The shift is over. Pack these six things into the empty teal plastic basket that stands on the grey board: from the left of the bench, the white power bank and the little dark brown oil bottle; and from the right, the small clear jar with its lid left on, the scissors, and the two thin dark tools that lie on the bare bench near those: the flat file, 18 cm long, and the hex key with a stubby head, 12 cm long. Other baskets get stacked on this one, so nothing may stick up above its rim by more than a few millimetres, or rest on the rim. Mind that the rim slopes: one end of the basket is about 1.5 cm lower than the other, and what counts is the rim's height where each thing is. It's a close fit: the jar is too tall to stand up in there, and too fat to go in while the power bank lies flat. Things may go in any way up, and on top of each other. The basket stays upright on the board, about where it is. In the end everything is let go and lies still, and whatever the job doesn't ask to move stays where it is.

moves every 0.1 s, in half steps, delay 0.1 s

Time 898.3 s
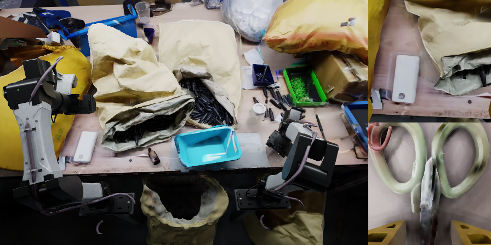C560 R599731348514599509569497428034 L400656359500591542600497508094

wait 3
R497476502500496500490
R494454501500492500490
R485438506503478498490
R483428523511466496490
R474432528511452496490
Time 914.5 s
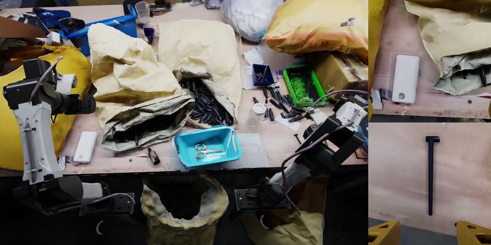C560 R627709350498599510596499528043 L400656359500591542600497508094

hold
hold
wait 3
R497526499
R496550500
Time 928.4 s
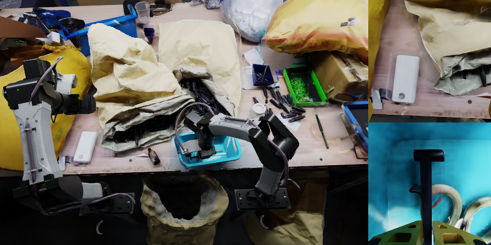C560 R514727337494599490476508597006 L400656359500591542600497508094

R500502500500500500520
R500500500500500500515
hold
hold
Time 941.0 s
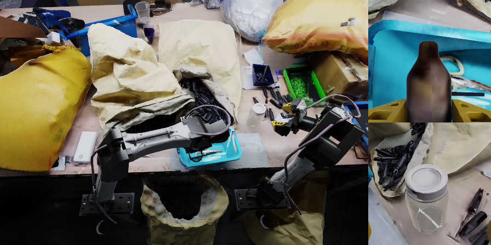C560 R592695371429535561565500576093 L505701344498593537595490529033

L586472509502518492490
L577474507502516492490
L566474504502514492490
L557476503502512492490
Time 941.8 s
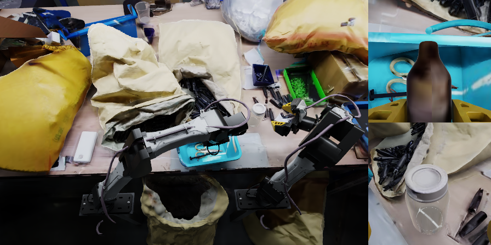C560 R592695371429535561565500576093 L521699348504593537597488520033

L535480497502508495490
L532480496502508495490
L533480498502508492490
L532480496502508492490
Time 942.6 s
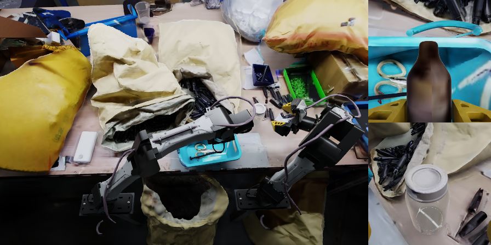C560 R592695371429535561565500576093 L525698349505593536598488518033

L516484491503504494490
L516484491503504494490
L514484492503504494490
L511484499502502495490
L505486502
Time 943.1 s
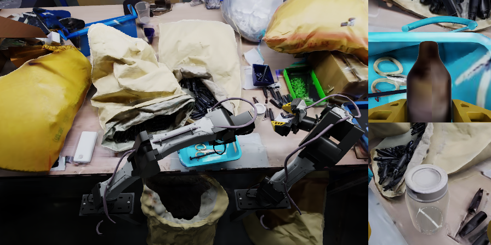C560 R592695371429535561565500576093 L526698348507593537598486516033

L501490502
L496502500
L496504500
L496504500
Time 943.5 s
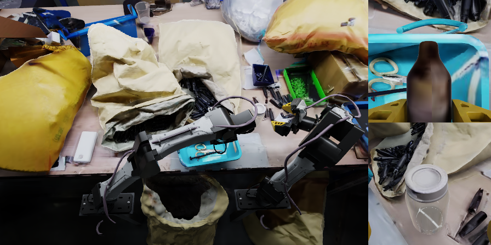C560 R592695371429535561565500576093 L527696348509592537598484515033

L496502500
L498502501
L497502499
hold
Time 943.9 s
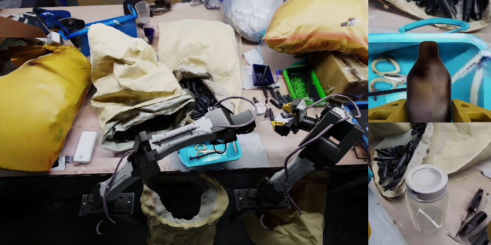C560 R592695371429535561565500576093 L527696348508593537598485516033

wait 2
L503520501500502496490
L505538502499504489490
L498556497497506486490
L494544494495508480490
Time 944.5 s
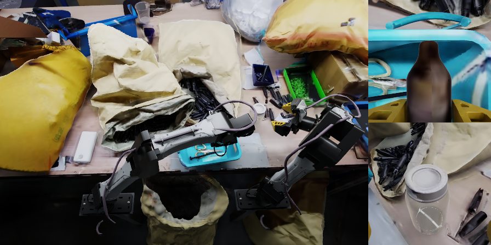C560 R592695371429535561565500576093 L529707348512592536597482514033

L495534496496508477490
L495530498496508477490
L495522498496508481490
L494518497496506489490
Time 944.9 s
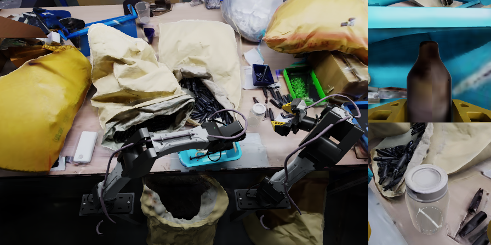C560 R592695371429535561565500576093 L530718348524591534595471511033

L497508499499504489490
L502500503500504488490
L500500504500502491490
L499496507501500493490
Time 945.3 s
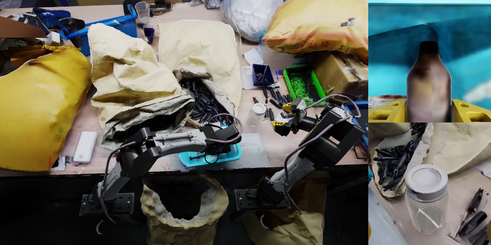C560 R592695371429535561565500576093 L530723348527591532595469509033

L501496506501500493490
L498494505
L496500505
L497504506
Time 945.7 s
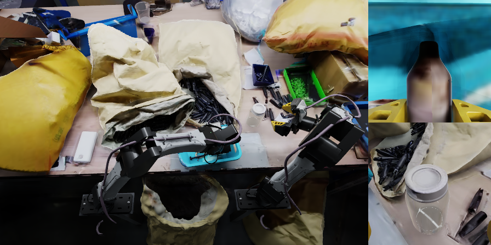C560 R592695371429535561565500576093 L531724348529590533594466509033

L498510505
L496510505
L493512504
L492512502
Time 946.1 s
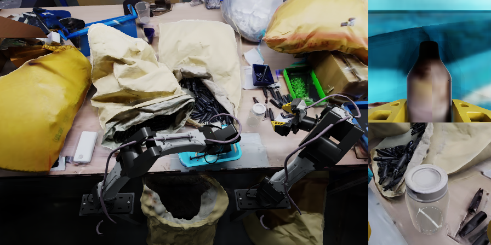C560 R592695371429535561565500576093 L532724349531589533593465508033

L492510502
L492510502
L492510502
L495508503
L497504502
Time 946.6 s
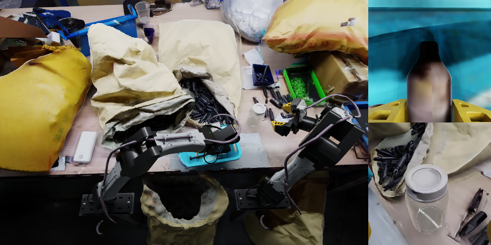C560 R592695371429535561565500576093 L531725349530589533593465509033

hold
L497502499
L497502499
hold
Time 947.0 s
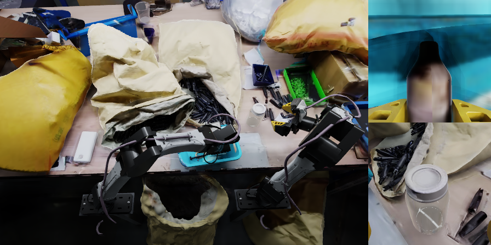C560 R592695371429535561565500576093 L531725349531589533593465509032

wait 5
L497502499499500503514
L497502499499500503509
L497502499498500501507
hold
hold
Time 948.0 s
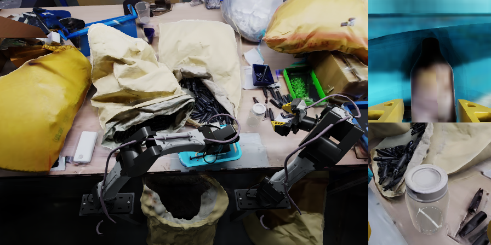C560 R592695371429535561565500576093 L530725349530590532594466509041

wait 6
R483508510 L501492497
R466516521 L497484495
R449516524493500508500 L495474491
R440514524487500514500 L491464489
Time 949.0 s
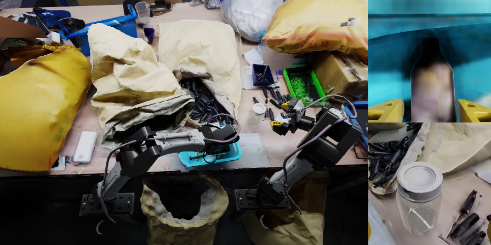C560 R590698374431536562564491576093 L530725349530590532594466509041

R445514524485504518500 L487436480
R448514522485504518500 L483410473
R454512516483504519500 L484386479504498500500
R459512514482504517500 L487380485506496503500
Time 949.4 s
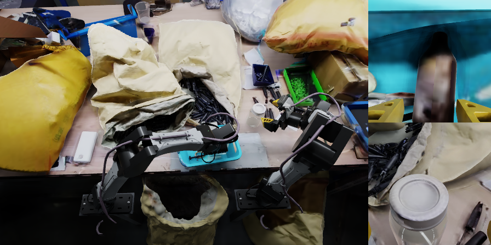C560 R583700380430535563564491576093 L524719346523593529596473510041

R468512509483504514500 L503388494507496501500
R472510507484502512500 L510394501511494499500
R476512507487502510500 L508404507510494501500
R479512507490502506500 L507420508509494504500
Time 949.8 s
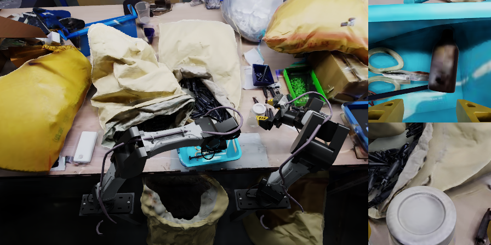C560 R580701382429533562565495576093 L521706345516594529597480511041

R481514504490502506500 L509442509509496504500
R483512503489502504500 L506468506508496507500
R485510502490502503500 L505478504507496508500
R485510502492502502500 L506476503506496506500
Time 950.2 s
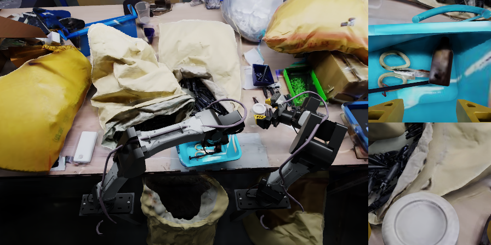C560 R578702383429533562565497576093 L521699346511595531598485512041

R487510501492502502500 L508472502506496503500
R487510501492500502500 L506472503506496503500
R488510502492500502500 L505474502506496503500
R489510501494500501500 L508482502505496502500
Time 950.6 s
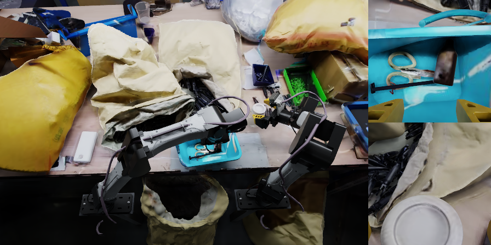C560 R577702384429533562565498576093 L520696347507595531598489513041

R491510500494500501500 L510488501506498499500
R493510499494500501500 L509492500506498499500
R492510498494500501500 L508492498
R492510498494500501500 L508492498
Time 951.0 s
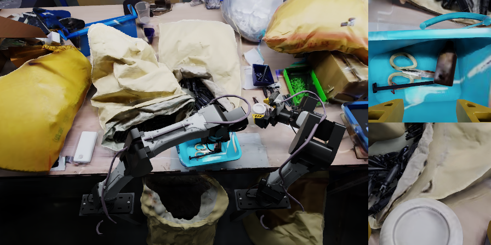C560 R576702384429533562565498576093 L520695347506595532598489514041

R493510499494500501500 L508492498
R495510498 L505494497
R499508498 L503496498
R499506498
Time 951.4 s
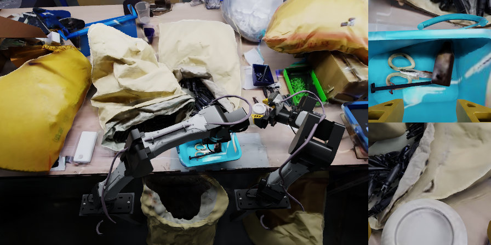C560 R576703384429534562565500576093 L521694347506594533598488514041

R500504500
R500504500
hold
hold
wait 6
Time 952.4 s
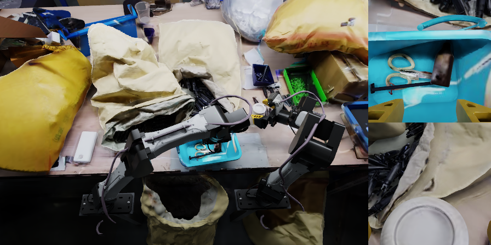C560 R576703384429534561566500576093 L521694347506594534598488514041

R500500500500500500460
R500500500500500500460
R500500500500500500460
R500500500500500500460
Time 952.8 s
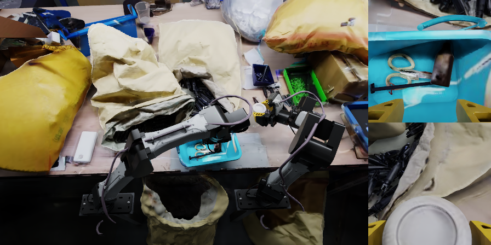C560 R576703384429535561566500576062 L521694347506594534598488514041

R500500500500500500460
R500500500500500500460
hold
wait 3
R498476497499500498490 L476498498500502500540
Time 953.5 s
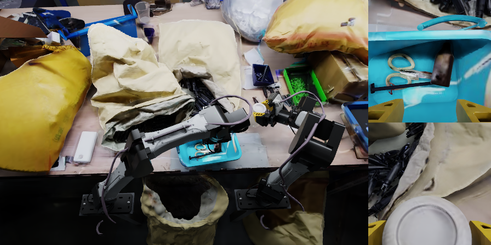C560 R576703384429535561566500576062 L521694347506594534598488514041

R497452495500498496490 L451496495503502501540
R497436490499494487490 L422488491503502501532
R502424495510490476490 L409462494505504497513
R506422503520488470490 L423452497508502493506
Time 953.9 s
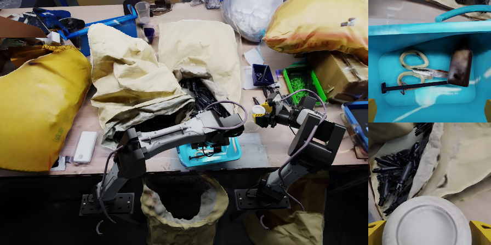C560 R574700380427540555564512576061 L513698344504594533599492513092

R505424502524486468460 L419460502509502495500
R502428495521484468460 L411474502509502500500
R502424492520484466460 L400480501508502502500
R502418492521482463490 L399474504509502500500
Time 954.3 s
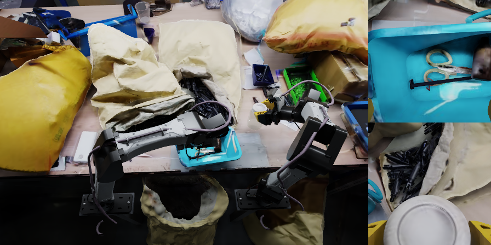C560 R573692377427547550559506581061 L500694343505594535599491511092

R501414490520480461490 L401472503511504499500
R499414487519478460490 L400476501511504499500
R503436494521484468490 L428482502509502500500
R500440491519484469490 L428486502507502501500
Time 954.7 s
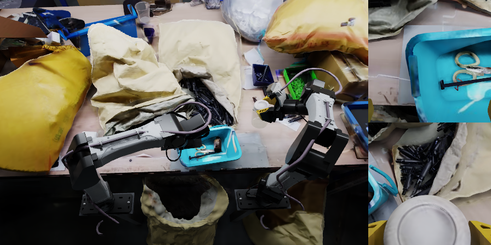C560 R571683374430557543551498586061 L487691342506592538599490510092

R492440482512484468490 L420490501507502501500
R486430478512480464490 L402488497508502502500
R494440490517486470490 L429484501509502500500
R489450488517486470490 L429486501509504500500
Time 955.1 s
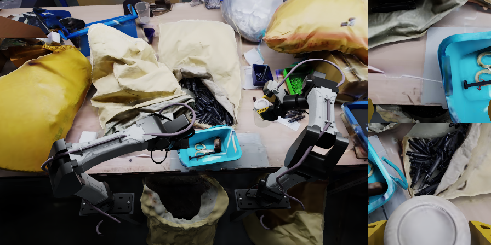C560 R569676371434565536543494590061 L476690341506592540599490509092

R479456479510484469490 L419492499508504502500
R468452472508482466490 L402492497506504503500
R483456482512488473490 L431490500507504501500
R478464480512488473490 L429494496506504503500
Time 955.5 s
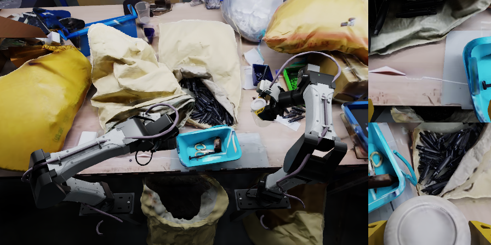C560 R563673366440574529532489594061 L464688341507590543599489507092

R467474477508488473490 L417500491505504504500
R451474470506486469490 L401498491505504504500
R470472480507494475490 L429496492505504502500
R468480479507496475490 L432504490504506503500
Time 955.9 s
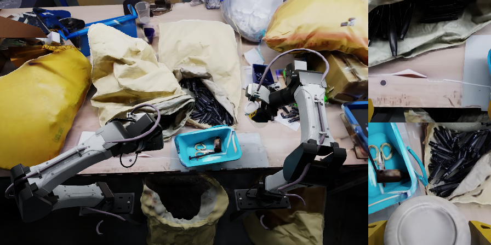C560 R555673362447582522520487597061 L452686340506589546599490507092

R456490479506494474490 L423512486501508506500
R438496471503490473490 L407510486503506505500
R463496479504498479490 L435506486502508503500
R467506482503502480490 L441512485502510503500
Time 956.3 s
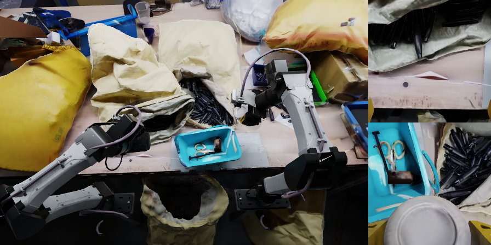C560 R544674358455588516510487599061 L440685339505587548599491506092

R458514482503500477490 L436522483500510504500
R441520476502496476490 L421522482500510504500
R462512482504502482490 L446516485501512502500
R464516486504504482490 L459520484499514503500
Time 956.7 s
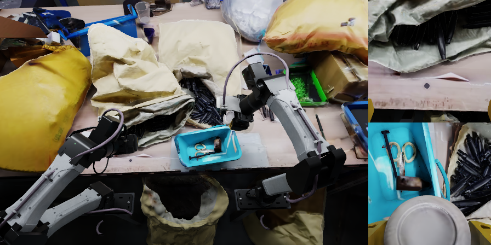C560 R535678354462592513502487599061 L429686338504586551599491507092

R458520487503502480490 L461524483499514503500
R441524480501496477490 L452528483499512503500
R461520492501500481490 L467522486500512500500
R460520497504502482490 L475520489500514500500
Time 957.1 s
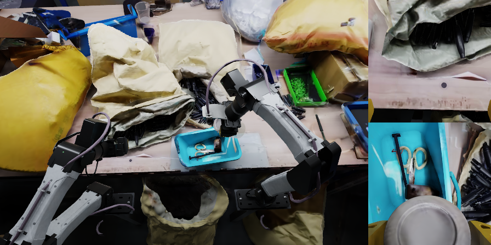C560 R525682349471595508494490599061 L421687337502586551600493507092

R451514498505500481490 L476522490502514499500
R433518492504496479490 L469524490502514499500
R451506502506500485490 L482520492502514499500
R453504501508500486490 L486518492503516498500
